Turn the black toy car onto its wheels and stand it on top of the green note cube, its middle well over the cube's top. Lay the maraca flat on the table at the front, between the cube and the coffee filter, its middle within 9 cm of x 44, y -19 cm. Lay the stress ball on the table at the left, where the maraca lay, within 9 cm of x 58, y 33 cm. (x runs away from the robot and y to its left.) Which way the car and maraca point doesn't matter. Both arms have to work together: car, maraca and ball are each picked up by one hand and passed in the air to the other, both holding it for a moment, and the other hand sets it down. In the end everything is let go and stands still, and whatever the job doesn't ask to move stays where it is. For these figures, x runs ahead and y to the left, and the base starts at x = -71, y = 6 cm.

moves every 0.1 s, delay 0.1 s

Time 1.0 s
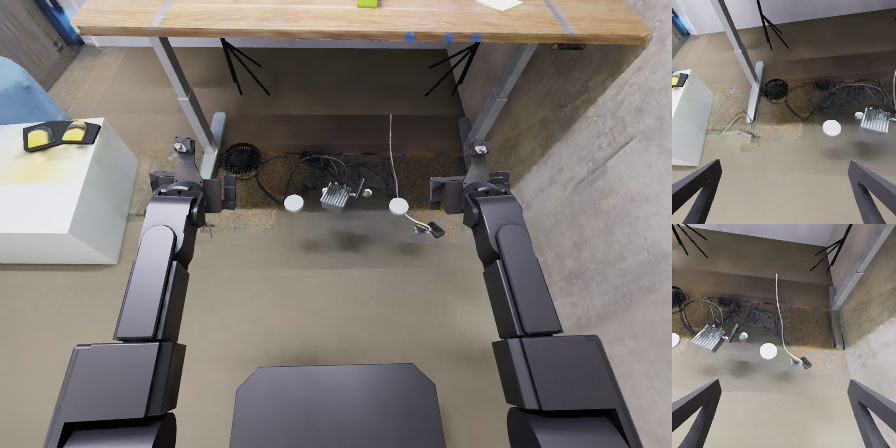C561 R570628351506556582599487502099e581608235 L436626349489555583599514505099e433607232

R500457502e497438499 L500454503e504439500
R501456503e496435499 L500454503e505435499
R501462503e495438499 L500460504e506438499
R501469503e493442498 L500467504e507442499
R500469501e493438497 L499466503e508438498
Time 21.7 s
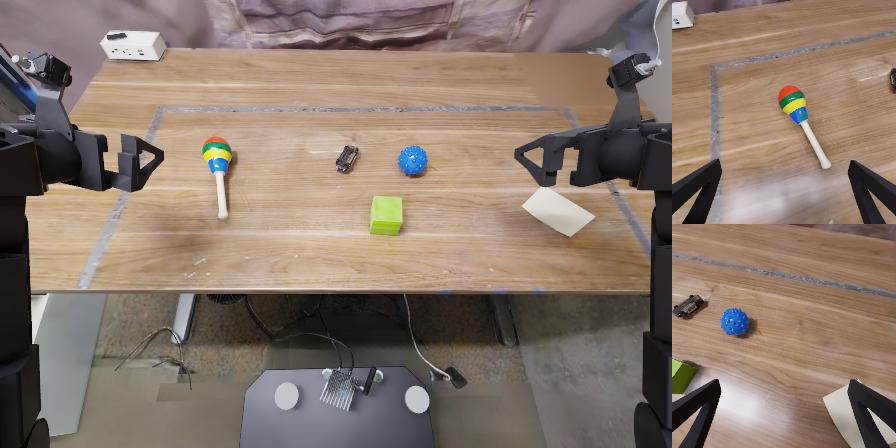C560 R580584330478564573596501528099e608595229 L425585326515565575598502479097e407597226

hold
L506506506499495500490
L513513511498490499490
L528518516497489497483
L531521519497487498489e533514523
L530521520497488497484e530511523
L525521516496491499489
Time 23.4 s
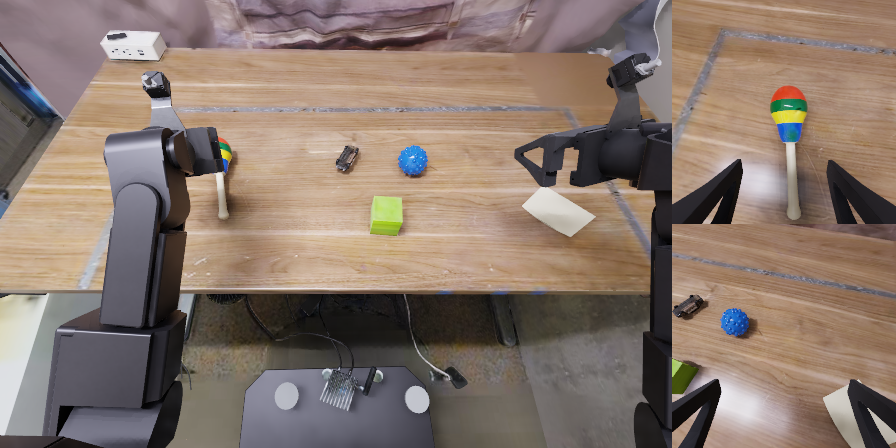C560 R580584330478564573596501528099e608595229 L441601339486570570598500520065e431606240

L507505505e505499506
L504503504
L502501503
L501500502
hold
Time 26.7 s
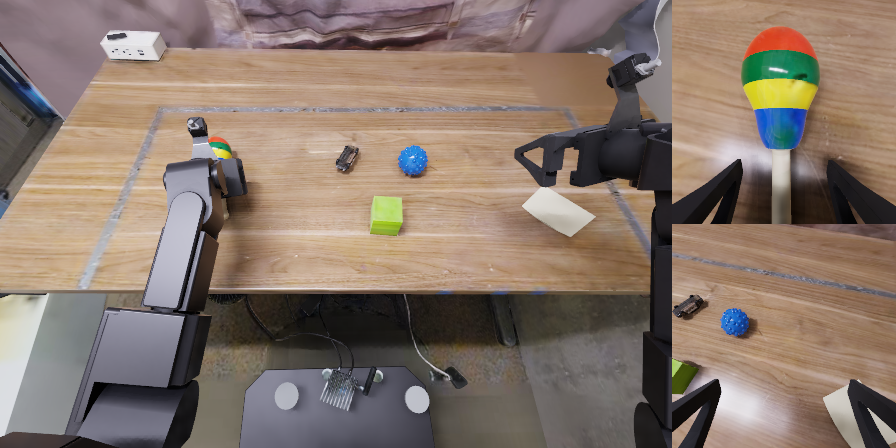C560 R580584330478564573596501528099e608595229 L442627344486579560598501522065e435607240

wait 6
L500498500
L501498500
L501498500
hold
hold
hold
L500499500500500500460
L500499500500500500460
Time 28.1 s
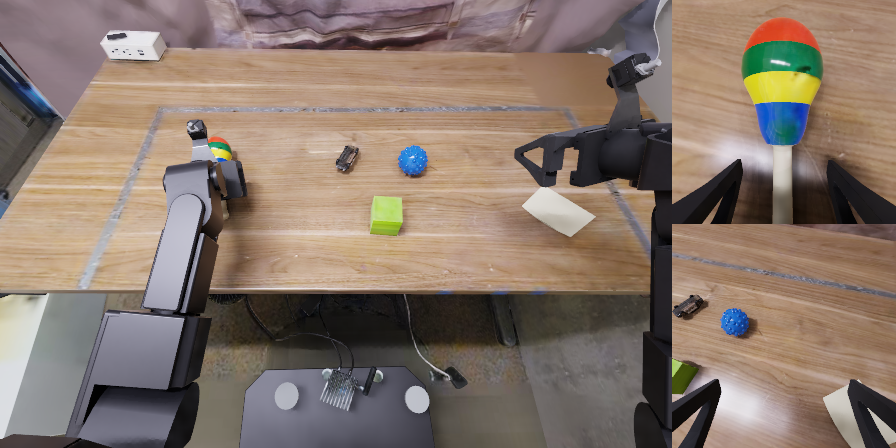C560 R580584330478564573596501528099e608595229 L442627343486579560598500522051e435607240

L500499500500500500460
L500499500500500500470
L500499500500500500479
L500499500500500500480
L500499500500500500480
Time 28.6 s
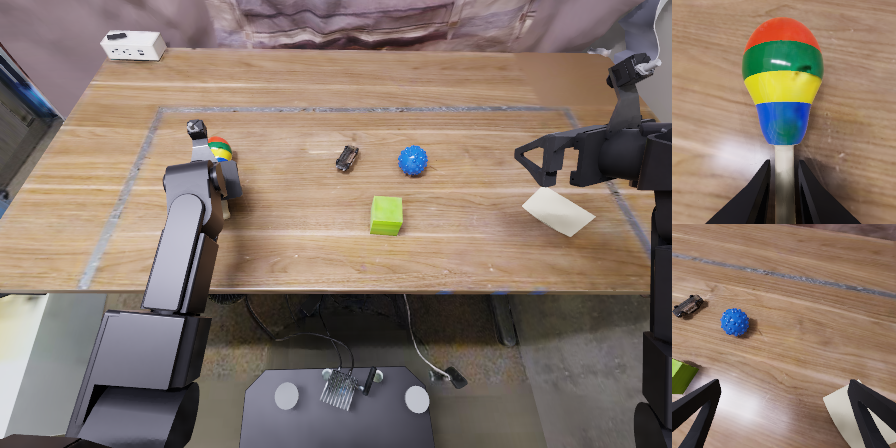C560 R580585330478565573596502527099e606596231 L442627343487579559598499522021e435607240

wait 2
R489498501497501506500 L500491501500500497490
R477497503494502513500 L500484501499501493490
R466494505494500517500e492502519 L499470502500501489490
R465494504494500517500e499498517 L496459504501500488490
R472495501494499512500 L497448507503500486490
R474493502494500512500 L502445507504501485490
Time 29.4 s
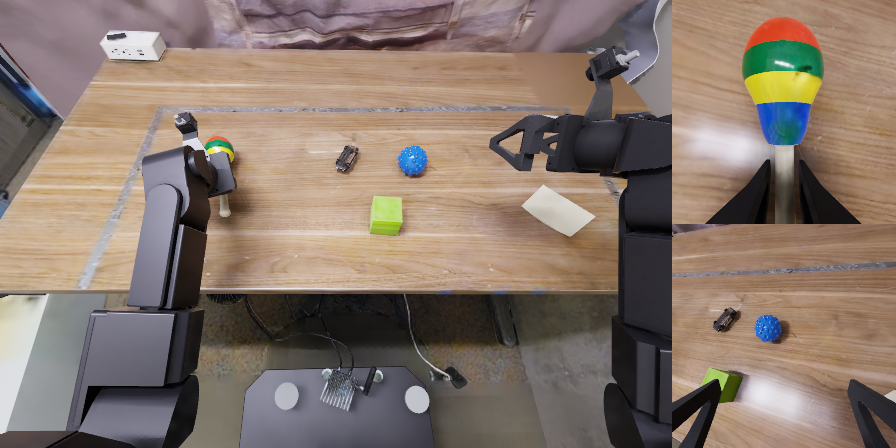C560 R568584331463566565593529522099e603597237 L446619341507584554595479521021e435607242

R480494502497500509500e503495511 L498459506504500491490
R476495502497499510500e507493509 L506466502504500490490
R480497499494500509500 L517468496501501485490e496495508
R484494502497500508500 L514470499503500489490e491494509
R479494502497499510500e503495510 L517471500504502493490
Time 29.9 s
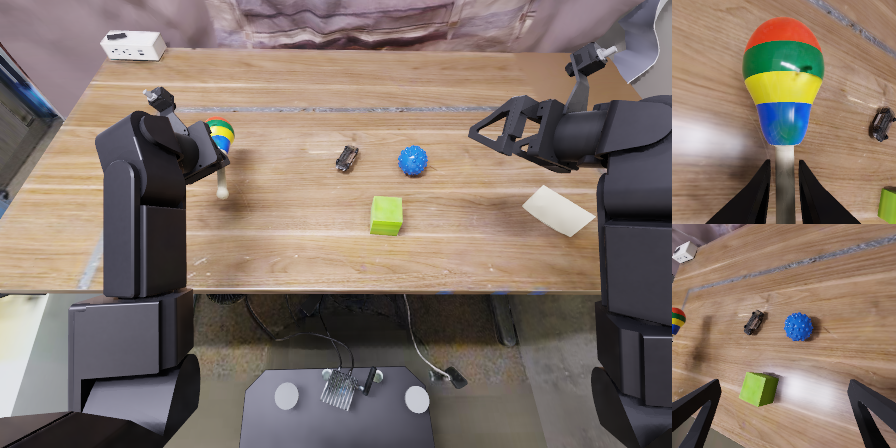C560 R558582332453564561586548517099e602597242 L452605340526579555588456521021e436606245

R476497500495500512500e506493510 L524474495502502489490
R484497500496499506500 L523476496502501490490
R484494501497500508500 L529475496502502488490e498496507
R479494502495501511500e498497510 L530473494502502486490e493495507
R476496501496499511500e500496510 L522476494503503493490
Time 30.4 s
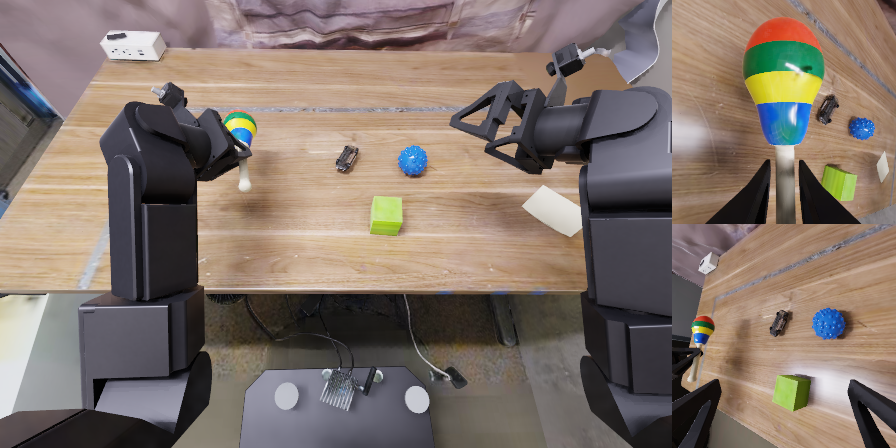C560 R547582333440558555573567508099e599597247 L465598336545572552576438520021e439606247

R481496501497499508500 L523476494503502490490
R482497501495501510500 L530477493502502487490e504498504
R480496502496500510500e492501508 L530478493502502487490e500497505
R478495502495500511500e493500509 L526481491502503491490
R482499502494501510500 L528481490501502488490
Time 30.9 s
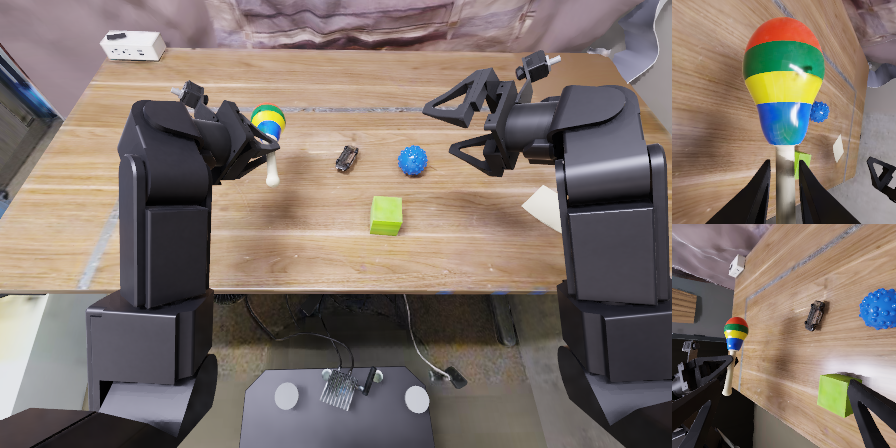C560 R537580333431552551561579502099e594598251 L477591333560561552562424519021e441606247

R484498503496501510500 L529483491501502488490e507500501
R479499503494501512500 L531484490501502487490e507500498
R482498504494502512500e484504505 L526487489501502490490
R485497505495502510500e488502505 L525487489500502489490
R488499504495501508500 L526487490500502489490e509501496
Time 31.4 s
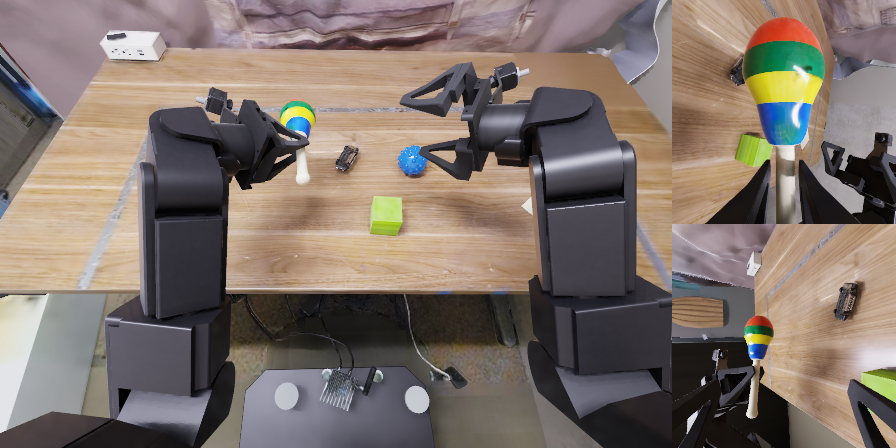C560 R528579334423543548545589494099e586601253 L492586329574546549543412519021e447607246

R486499504496501509500 L519487494501501491490e499499499
R486499503496501509500 L513492493502501496490
R491499502496501507500 L511493493501501496490
R496500503497501505500 L510494494501501497490e493499500
R496500503498501504500 L512490496502502496490e491498503
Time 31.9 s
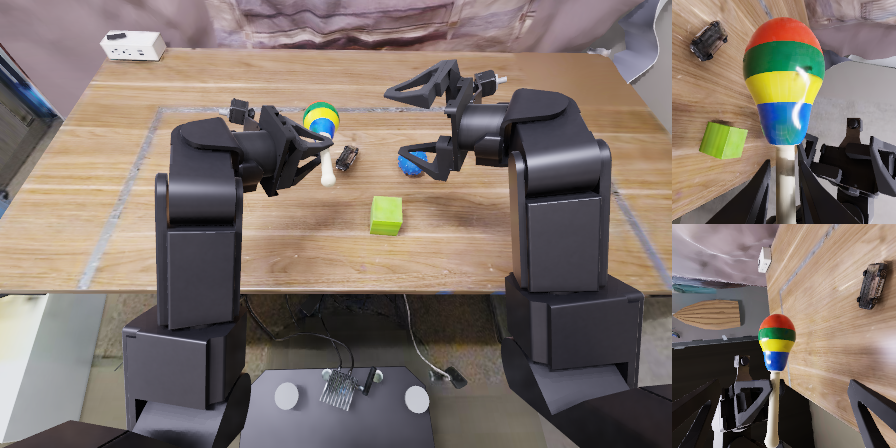C560 R521578334419536546535593488099e579603254 L500583327580535549529406520021e451608244

R496500503497502504500 L507493495502502499490
R495500502497501505500 L502495497
R495499502498501505500 L504494497501501498490
R497500503497502504500 L506494496501501497490
R497501502498501504500 L506494497e494499500
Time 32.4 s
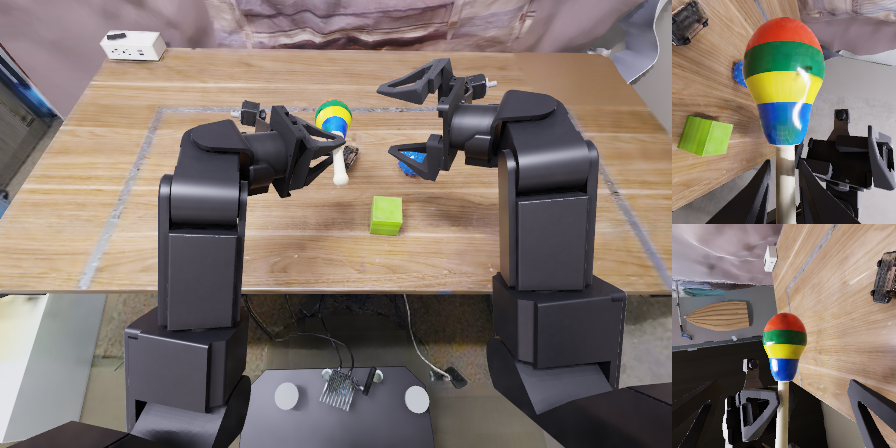C560 R518578334417532546529595485099e575604254 L503582326582533548527406519021e451608244

L505494498e492498502
R502502501 L500495498502501502490
R503502501 L496497500502500502490
R503502501 L496496500503500502490
R502501500 L496497500502500502490
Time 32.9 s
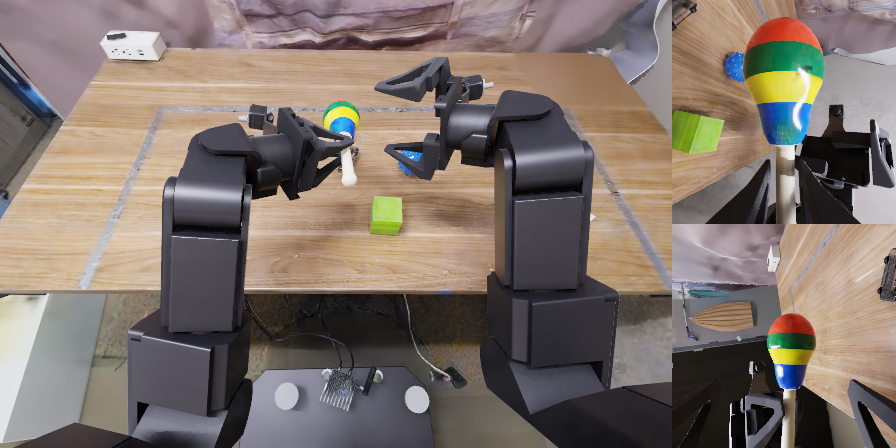C560 R517577335417531546526595485099e573604254 L505581325583530548524405519021e451608244

L498497500
L499497500
L500497500
L499497501
L500498501
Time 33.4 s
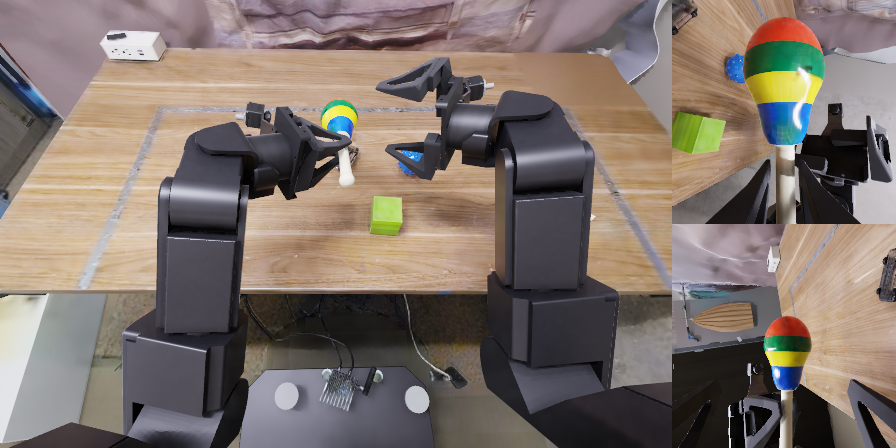C560 R518577335417531546526595484099e573604254 L505581325582530548525405518021e450608244

hold
hold
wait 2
R490503506
R479507511
R469510514
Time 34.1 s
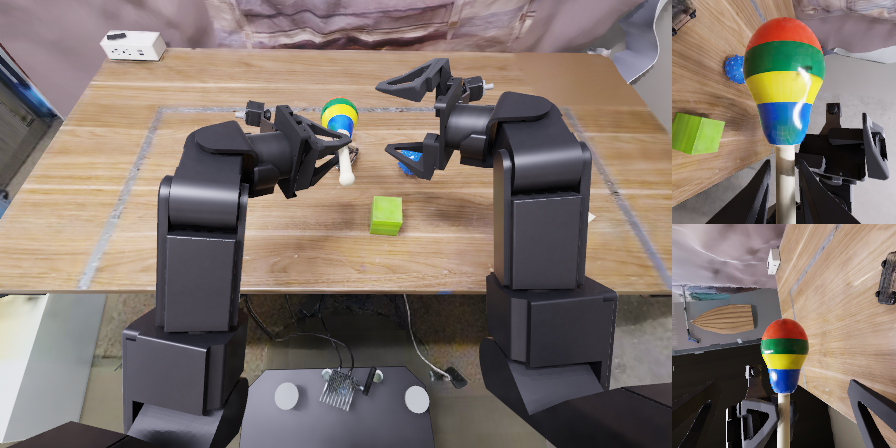C560 R514580337417530547525595483099e571604255 L505581325582530548525405518021e450608244

R467509513498498499500
R474505513
R480501512
R483503510
R484503508
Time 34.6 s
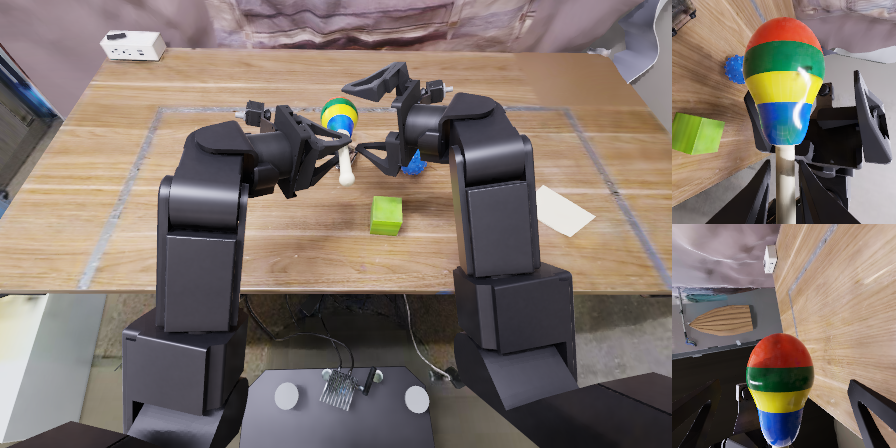C560 R505584342417531546526595482099e564604257 L505581325582531548525405518021e450608244

R486500507
R489498505
R490498505e503495508
R490498505e504495508
R490499504
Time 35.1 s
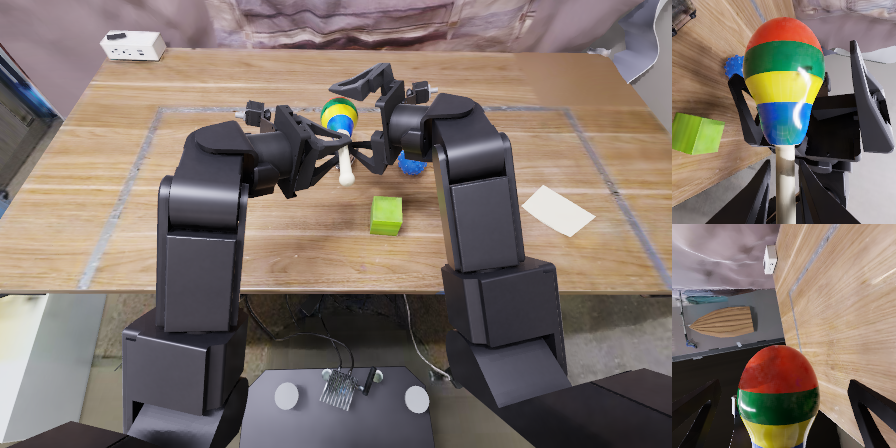C560 R500585343416531546525595481099e562604259 L505581325582531548525405518021e450608244

R494500506
R495500504
R496498503
R497496502
R497496502
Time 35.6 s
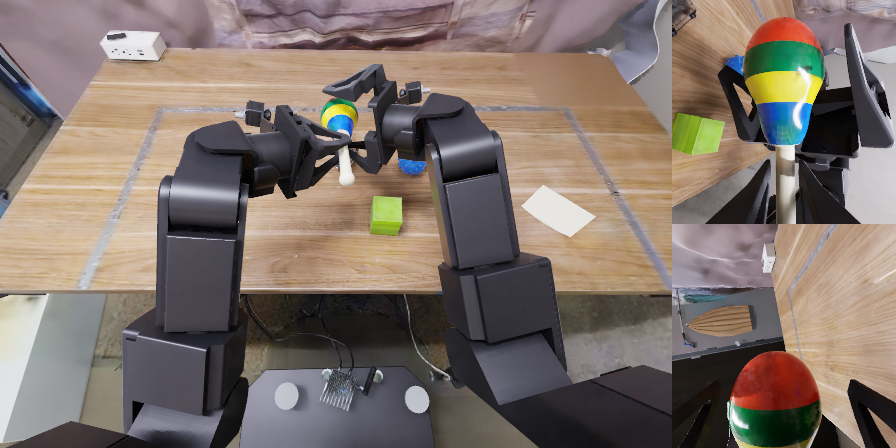C560 R499586345417531546525595481099e562603260 L505581325582531548525405518021e450608244

R497496502
R497496502
R498497501
hold
hold
hold
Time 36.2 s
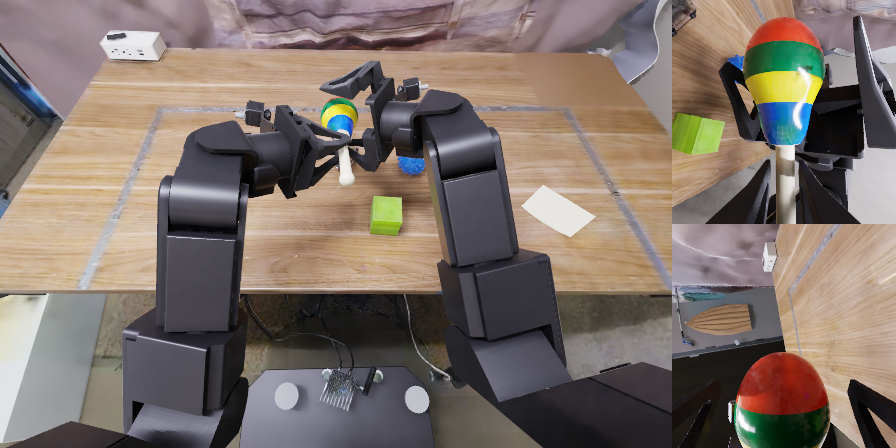C560 R498585345417532545526595482099e562603261 L505581325582531548525405518021e450608244

hold
R500499500500500500460
R500499500500500500460
R500499500500500500460
R500499500500500500460
R500499500500500500460
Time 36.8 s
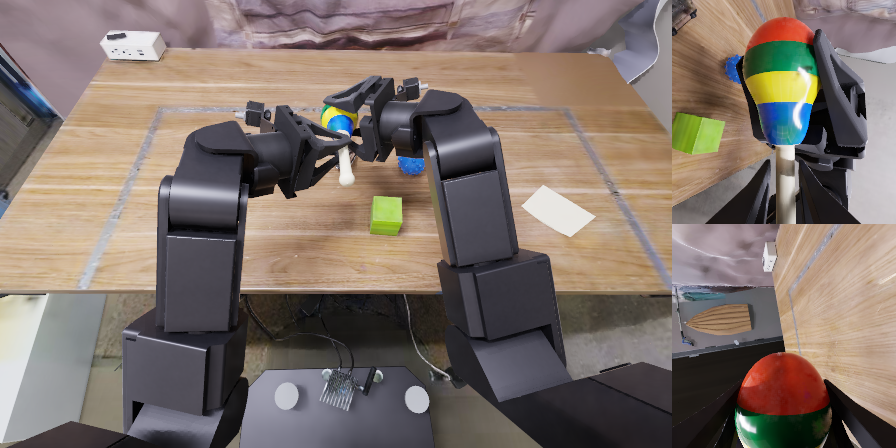C560 R498585345417532546527595483058e562603261 L505581325582531548525405518021e450608244

R500499500500500500460
R500499501500500500460
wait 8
L500499500500500500535
L500499500500500500535
L500499500500500500529
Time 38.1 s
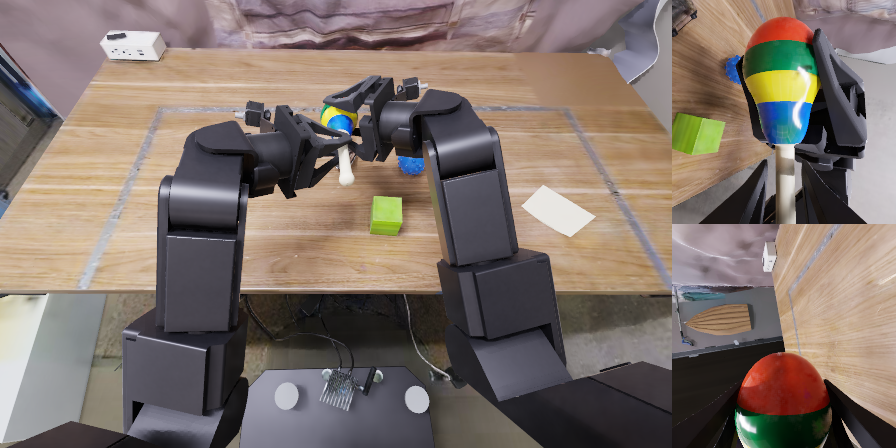C560 R498585345417532545527595482058e562603261 L505581325582531548525405518050e450608244

R501497499 L500499500500500500509
R501497499
R500497499
R500498499
R500498499 L493497496
L486494492
R512494492503499494490 L477490489
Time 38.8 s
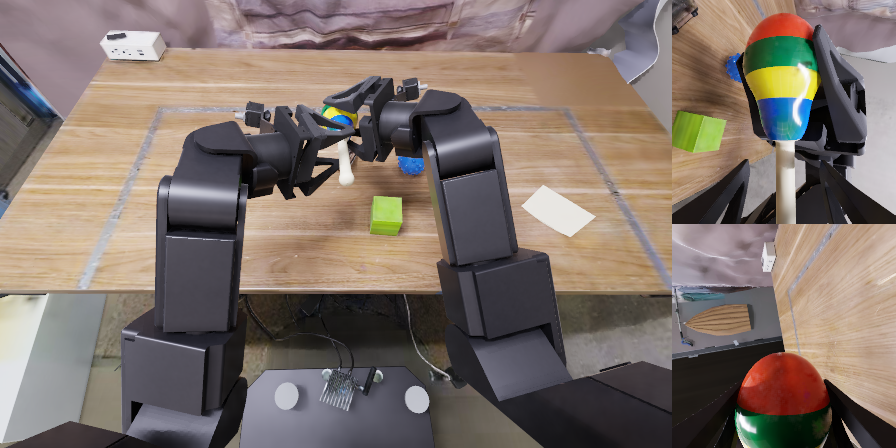C560 R499585345417533545528594482058e567602261 L502580323582532547526405518054e447608243

R524490485505497488490 L473487487
R535489484508496483490 L472488486501499499509
R539491488509496482490 L473489485501499499509
R523492492507496489490 L481492489501499499505e480498492
R523499495506497489490 L486496497502502497516e483498491
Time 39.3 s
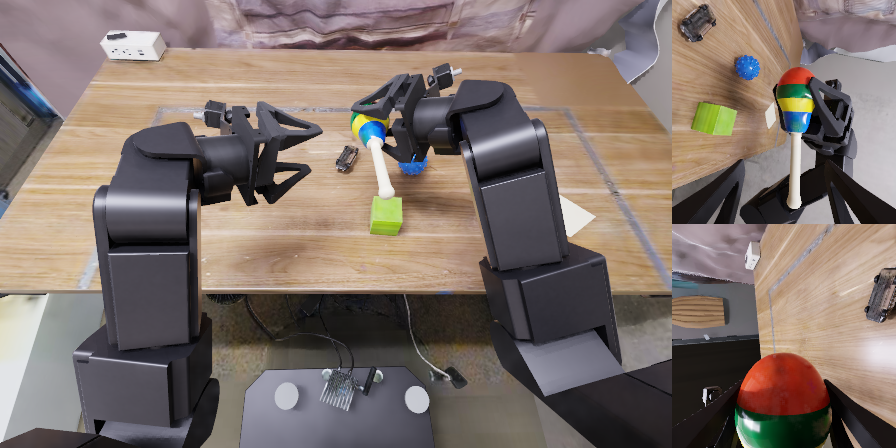C560 R513583340424546545549587494058e581598262 L492575318583530547525405516066e440608241

R527505495506496486490 L486501502503505495516
R527505497505497487490 L487505504501502495509
R531505498504498487490 L489514509498502496516
R529505497506496486490 L493512510500505495515e489498496
R526505497505497488490 L491512512499502496508e487497498
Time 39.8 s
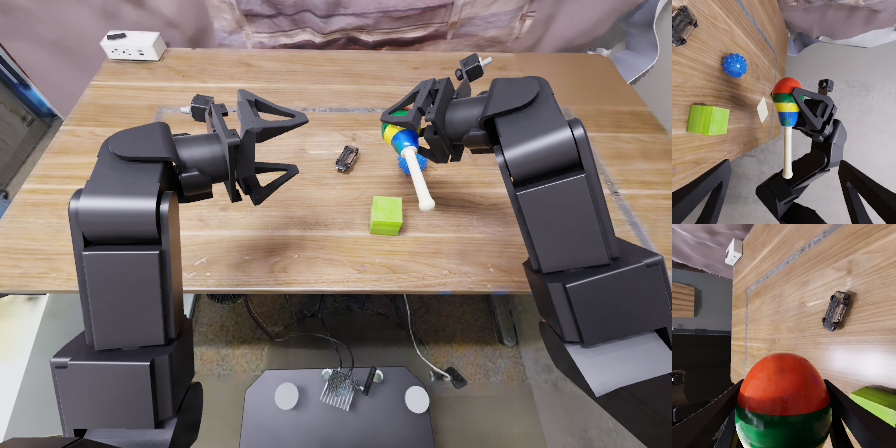C560 R525585339431556545565576505058e594593261 L489575320589520541519402507090e436608239

R531507498504498488490 L490513511498501498508
R530508495505496486490 L494508509499503496507
R527509495503497488490 L495506508499502496500
R530510495503497487490 L495503506
R531512494504496485490 L496501502e491497499
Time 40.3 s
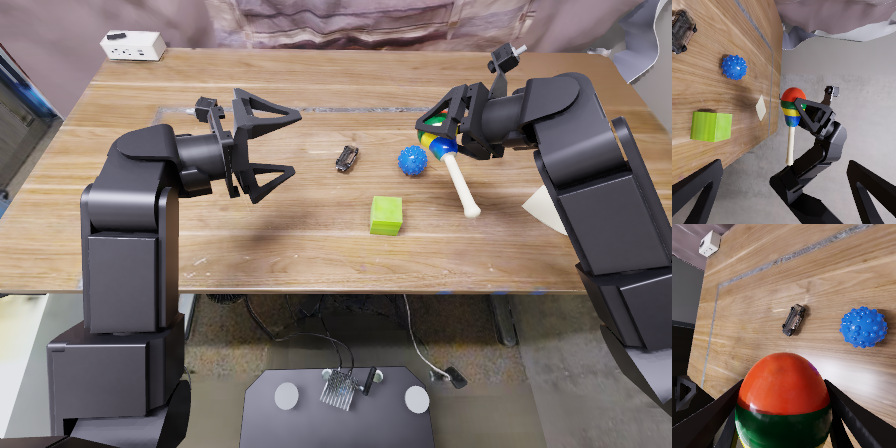C560 R540587339442566548580558518058e609585258 L487578323591517539516401506097e432607239

R528512494502498488490 L497500501e490496499
R529514495502498487490 L496503501
R530517495505496484490 L502501500
R524516495502498489490 L502500500
R522523495500499488490
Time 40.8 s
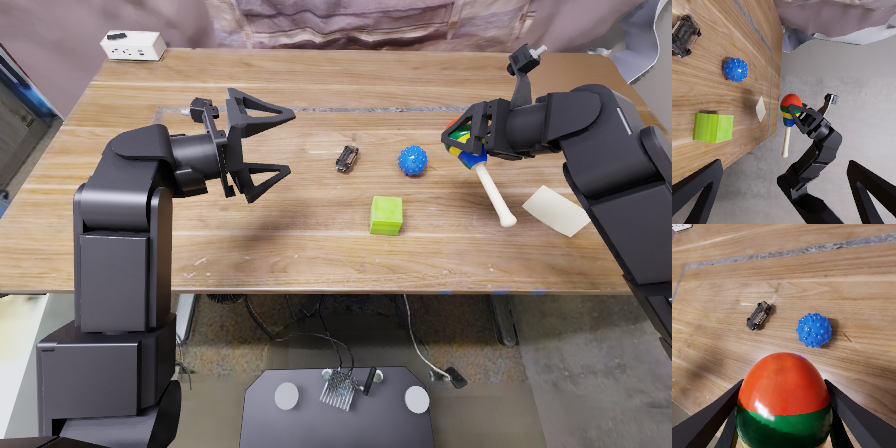C560 R553591338454572552589539525058e617580254 L485579324590518540517402507097e431606238

R517528497504497485490
R515540495503496483490
R514547494502497482490
R506535495500498489490 Le494497500
R503534494499498491490 Le493497500
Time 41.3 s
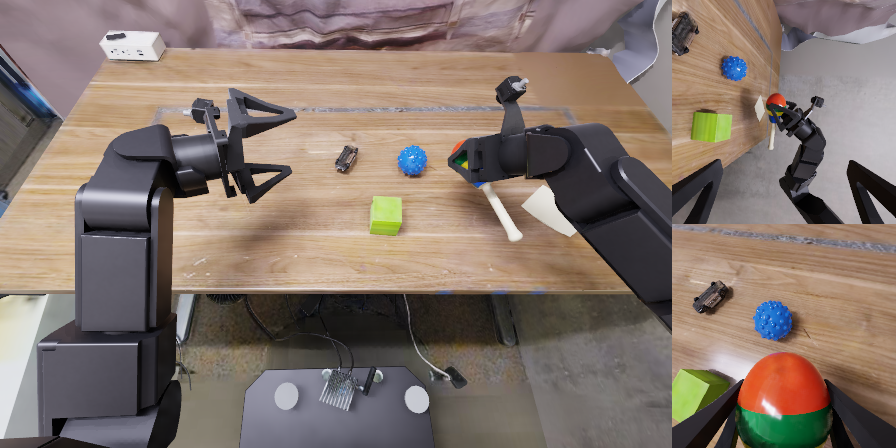C560 R557605338469576557593513534058e621578251 L486578324591516539514401507097e430606238

R505534498502498488490 L498501500
R503536495499498490490 L497500501
R501533494498499495490 L498500501
R500526497
R499524496
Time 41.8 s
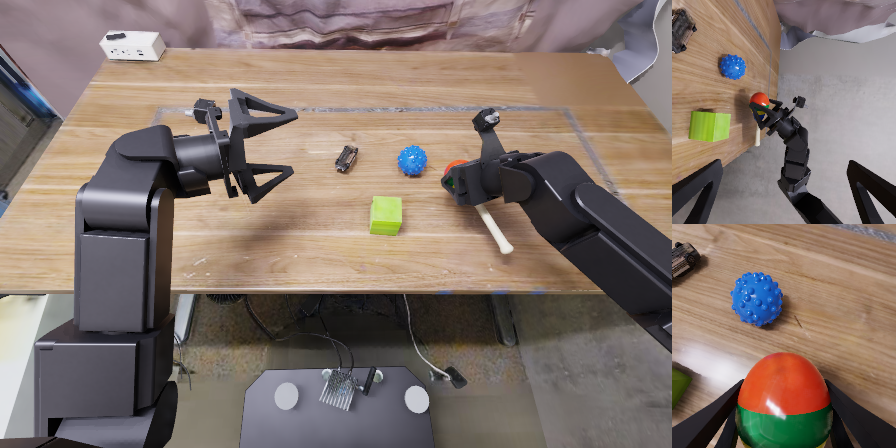C560 R559615338477576561593499536058e620579250 L486579323591517539515401507097e429606239

R499522496497500500490
R499519496
R499516497e494507496
R498515496
R498515496
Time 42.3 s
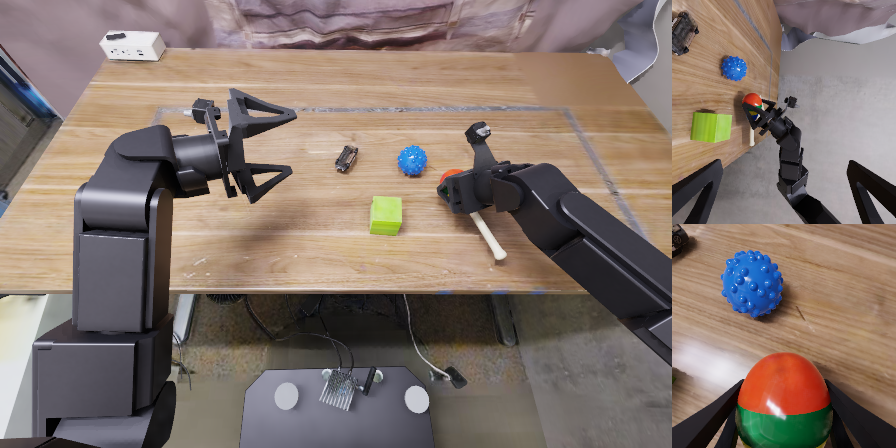C560 R558622337477577559593499538058e619580250 L486579324590517539516401507097e429606238

R502512499
R502511499
R501509498
R500507497
R500506498
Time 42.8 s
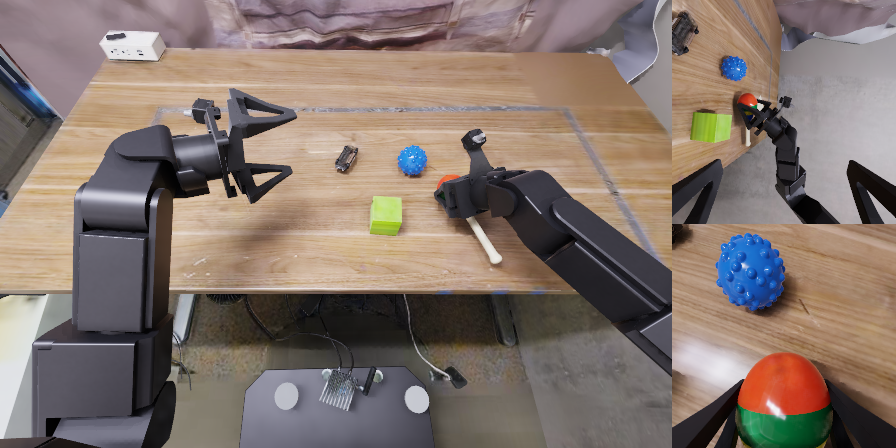C560 R558624338477577559593499537058e618581249 L486579324590517539516401507097e429606238

R500506498
R500506498
R500504498
hold
hold
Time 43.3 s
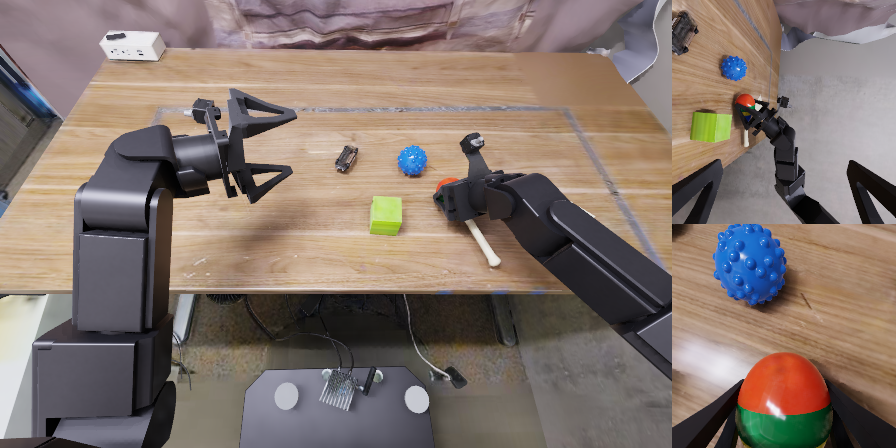C560 R558626337477578559593500537058e618582249 L486579324590517539516401507097e429606238

hold
R500499500500501500531
R500499500500501500531
R499498500500500501527
R500499500500500501507
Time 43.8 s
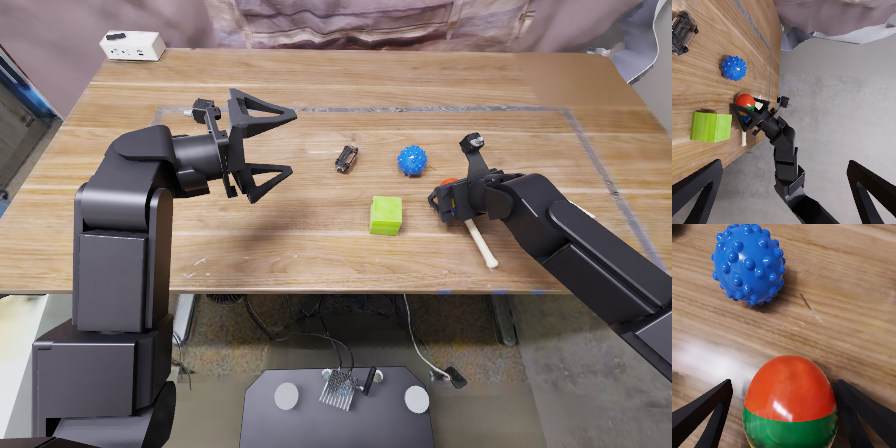C560 R558626337477577559593500536087e618582249 L486579324590517539516401507097e429606238

hold
hold
hold
R500493499499500500500
R501486498498500499500
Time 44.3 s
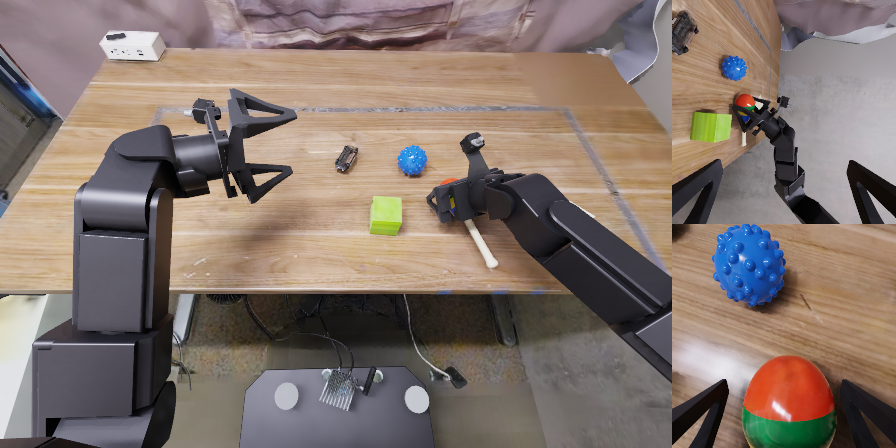C560 R558626336478579557593500536088e618581249 L486579324590517539516401507097e429606238

R500472500499499499500
R499460501500498499500
R499446510500498498500
R497440513499498498500
R487451524501498499500
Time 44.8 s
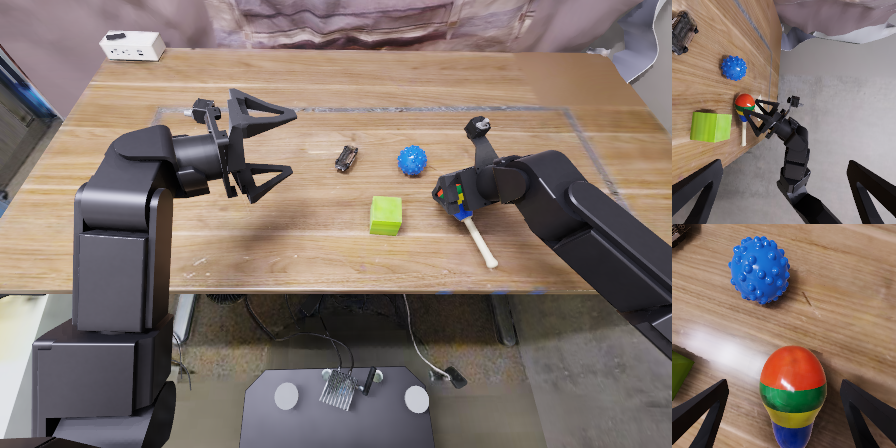C560 R557610337479584550593501537088e617579256 L486579324591517539516401507097e429606238

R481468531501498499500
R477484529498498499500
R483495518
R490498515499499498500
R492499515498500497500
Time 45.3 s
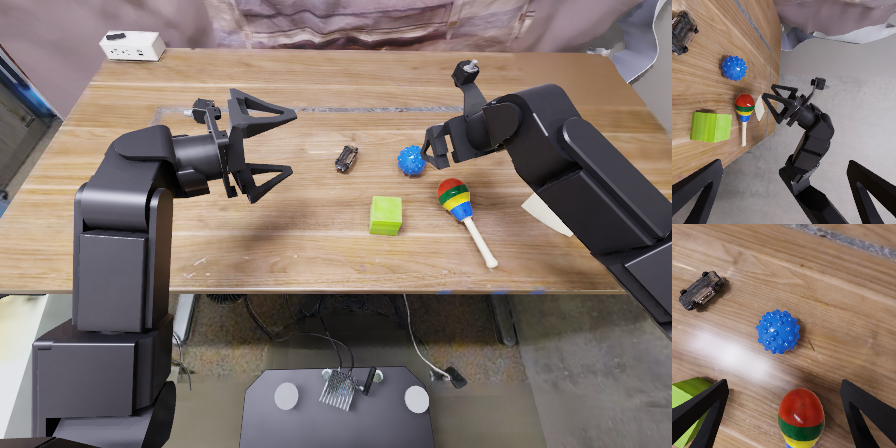C560 R550604347479586547592501538088e612576268 L486579324590517539516401507097e429606238

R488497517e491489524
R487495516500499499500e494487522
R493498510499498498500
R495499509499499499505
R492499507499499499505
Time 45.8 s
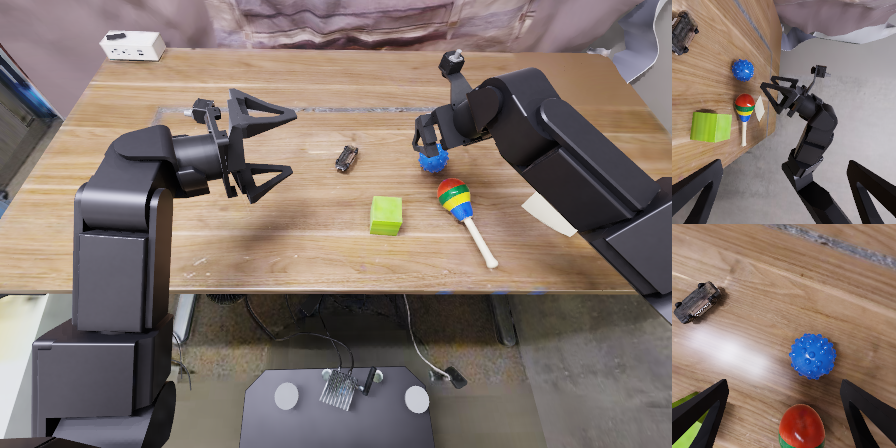C560 R546603352480587546592501538091e609573275 L486579324590517539516401507097e429606238

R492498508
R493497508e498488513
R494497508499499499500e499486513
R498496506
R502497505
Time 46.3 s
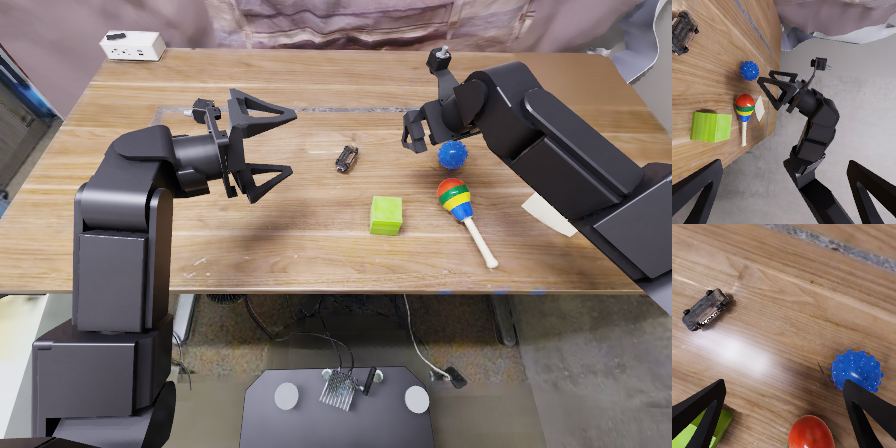C560 R543602355480587545592501539092e607571278 L486579324590517539516401507097e429606238

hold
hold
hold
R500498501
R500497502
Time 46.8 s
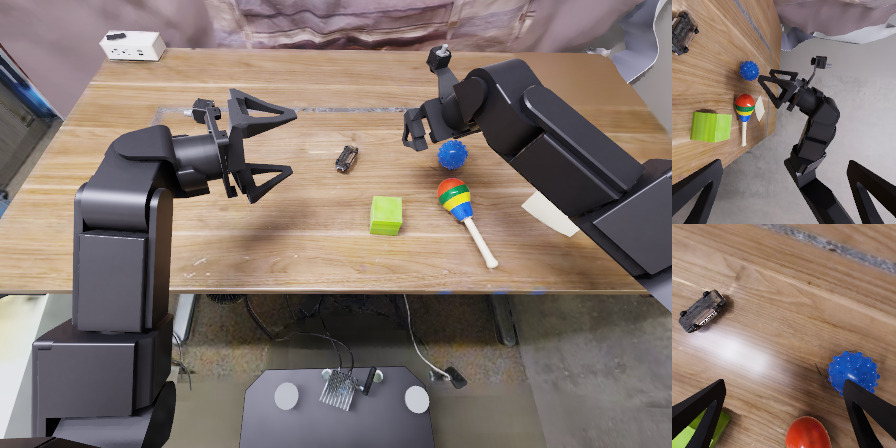C560 R543603355481588544592501539092e607571278 L486579324590517539516401507097e429606238

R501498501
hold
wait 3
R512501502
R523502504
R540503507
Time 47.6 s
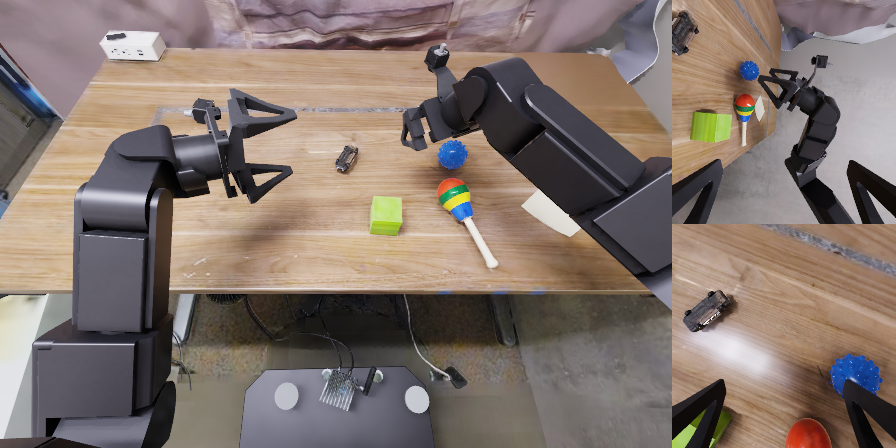C560 R544603355479588543590501543092e609570278 L486579324590517539516401507097e429606238

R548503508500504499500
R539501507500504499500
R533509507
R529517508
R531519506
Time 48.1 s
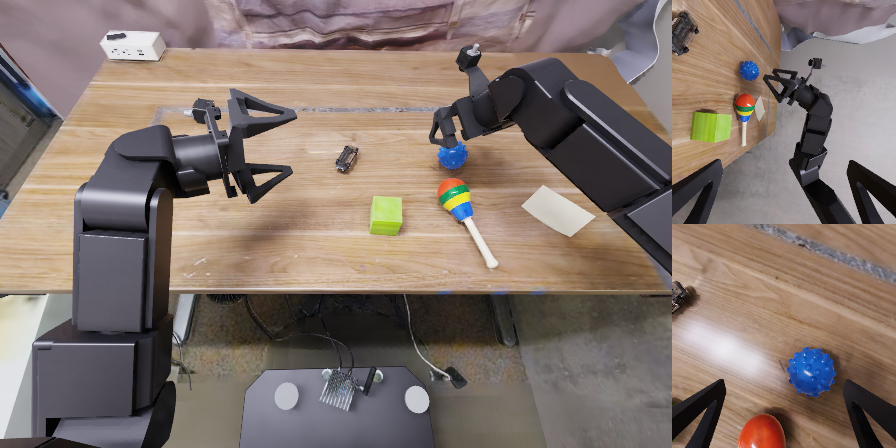C560 R558606360479587545591500542092e615566275 L486579324590517539516401507097e429606238

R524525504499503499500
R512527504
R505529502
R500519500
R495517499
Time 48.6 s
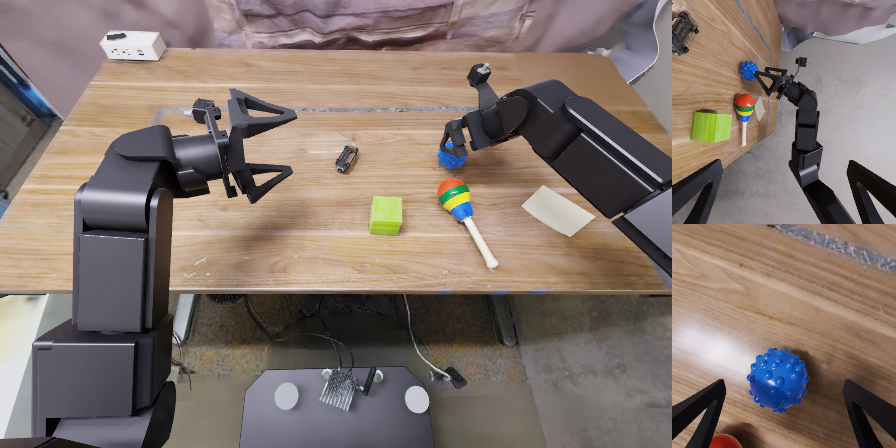C560 R566616363481587545592500539092e615567274 L486579324590517539516401507097e429606238

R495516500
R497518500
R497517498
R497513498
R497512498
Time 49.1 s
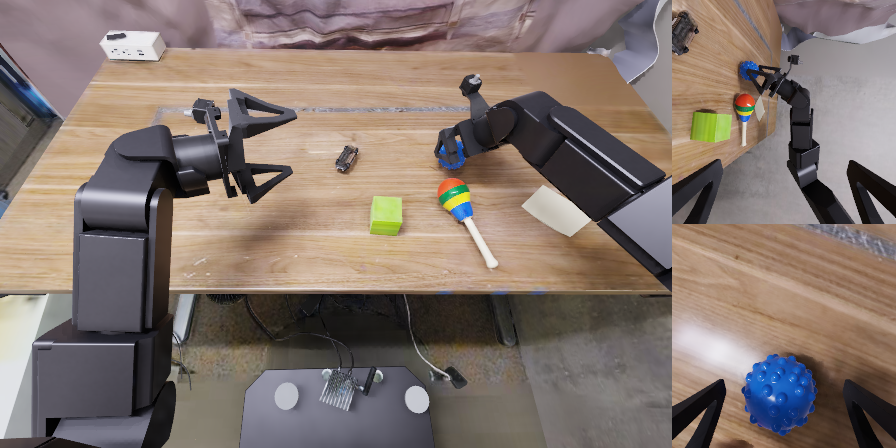C560 R565621364481587545592500539092e613569275 L486579324590517539516401507097e429606238

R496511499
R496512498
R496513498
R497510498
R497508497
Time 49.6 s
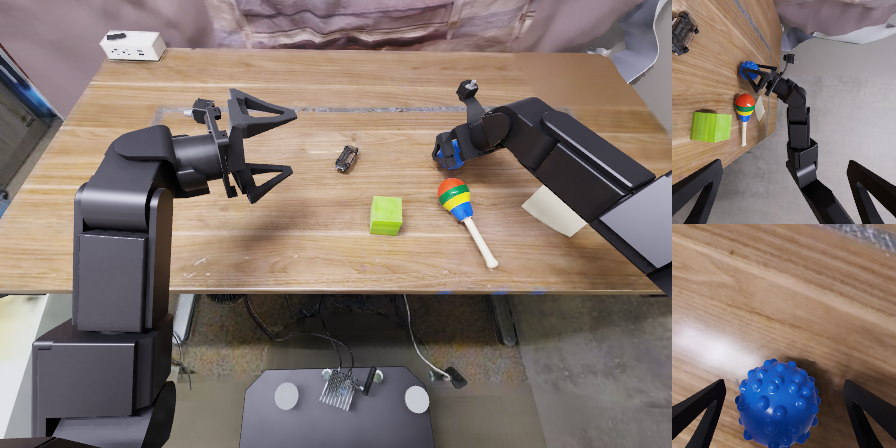C560 R565624364481587545592500539092e612570275 L486579324590517539516401507097e429606238

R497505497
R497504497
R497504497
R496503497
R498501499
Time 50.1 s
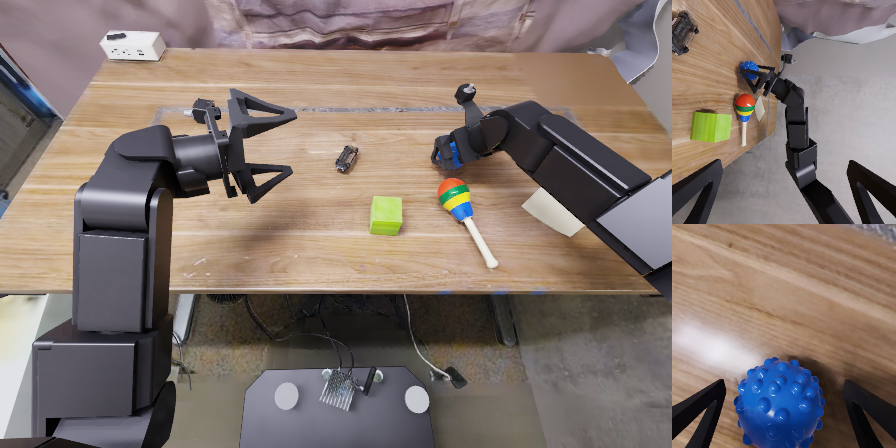C560 R564625364481587545592500540092e611570275 L486579324591517539516401507097e429606238

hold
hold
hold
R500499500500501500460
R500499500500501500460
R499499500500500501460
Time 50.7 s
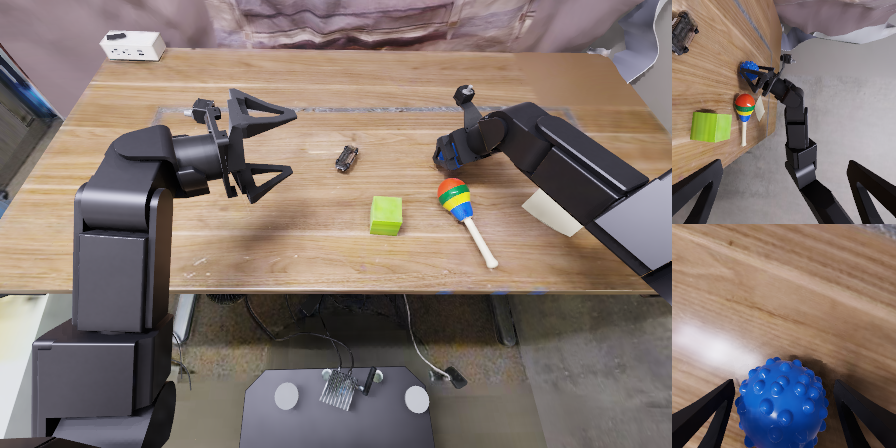C560 R564626364481587545592499539057e611570275 L486579324591517539516401507097e429606238

R499499500500500501460
R500499500500500500460
R500499500500500500460
R500498500500500500460
hold
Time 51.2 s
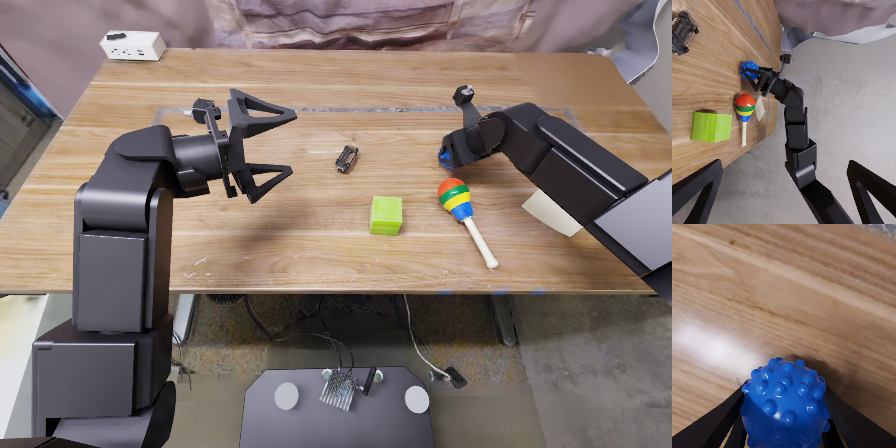C560 R564626364481587545592500540048e612570274 L486579324591517539516401507097e429606238

hold
R499491500501498502490
R499483501503497503490
R502470501505495505490
R506458502507493506490
R506448502510491506490
R498444499512490508490
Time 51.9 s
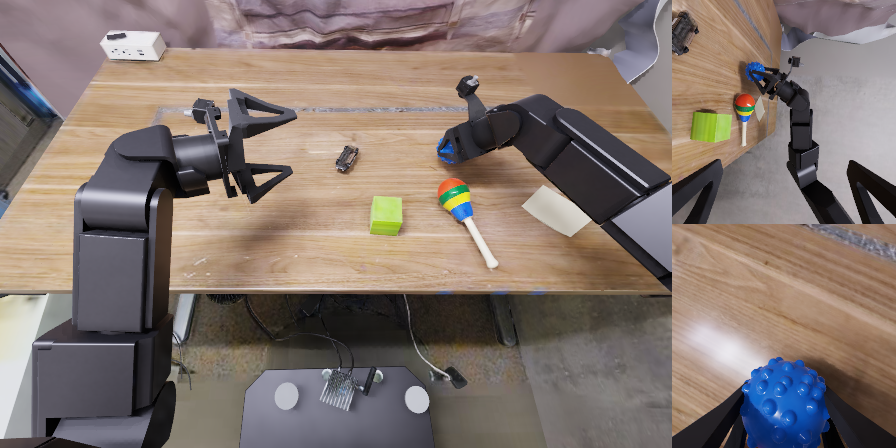C560 R561614361465581547585507553048e615568272 L486579324591517539516401507097e429606238

R483451496512490509490
R476463492511491507490
R473473488508491507490
R472479485507491506490
R473481486508492506490e498508492
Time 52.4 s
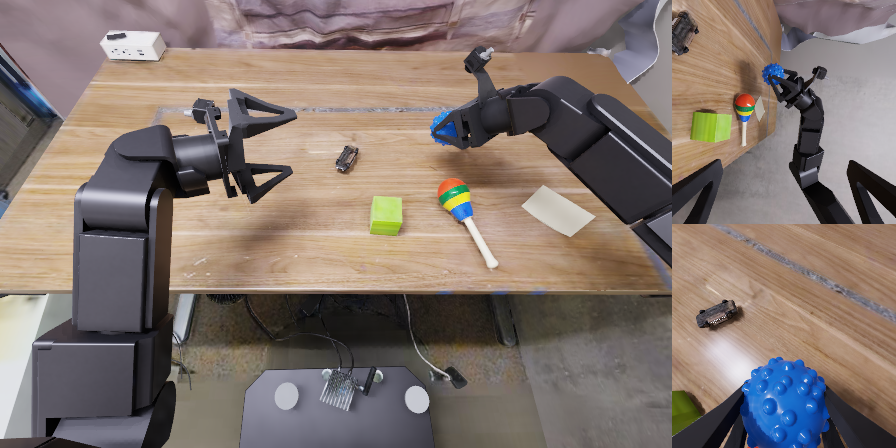C560 R549601357448569550575509565048e618567269 L486579324591517539516401507097e429606238

R470480486508491506490e496510493
R478485490505494505490
R474483491506494505490
R472481489508493506490
R465481485508491507490
